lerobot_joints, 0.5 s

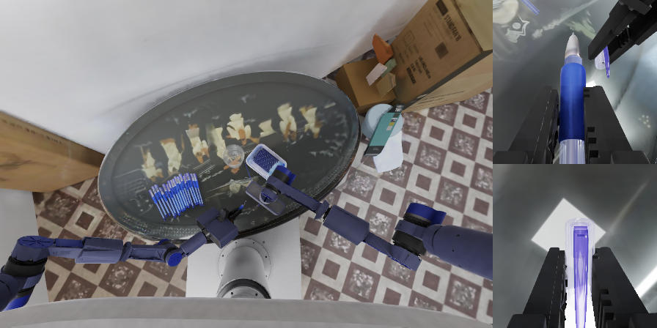R joints -59 90 30 -67 7 72 94, 271 -71 15, 0 0 -100, -59 -81 1, 9. L joints 54 74 21 -61 90 44 -166, 223 32 54, 55 -70 -45, -50 -71 49, 10. Base. Head 0 76. Camera 216 0 932, 22 0 -97, 2 -100 0
{"right_j1.pos": -58.8, "right_j2.pos": 90.5, "right_j3.pos": 29.8, "right_j4.pos": -67.2, "right_j5.pos": 7.4, "right_j6.pos": 72.3, "right_j7.pos": 93.6, "right_grip.pos": 11, "left_j1.pos": 54.1, "left_j2.pos": 74.0, "left_j3.pos": 20.6, "left_j4.pos": -61.1, "left_j5.pos": 89.8, "left_j6.pos": 44.5, "left_j7.pos": -165.7, "left_grip.pos": 12, "forward.pos": 0.0, "left.pos": 0.0, "turn_left.pos": 0.0, "pan.pos": 0.0, "tilt.pos": 75.9}

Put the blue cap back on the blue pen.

{"right_j1.pos": -58.2, "right_j2.pos": 89.6, "right_j3.pos": 30.8, "right_j4.pos": -69.6, "right_j5.pos": 10.9, "right_j6.pos": 74.0, "right_j7.pos": 91.7, "right_grip.pos": 0, "left_j1.pos": 54.1, "left_j2.pos": 74.0, "left_j3.pos": 20.6, "left_j4.pos": -61.1, "left_j5.pos": 89.8, "left_j6.pos": 44.5, "left_j7.pos": -165.7, "left_grip.pos": 0, "forward.pos": 0.0, "left.pos": 0.0, "turn_left.pos": 0.0, "pan.pos": 0.0, "tilt.pos": 75.8}
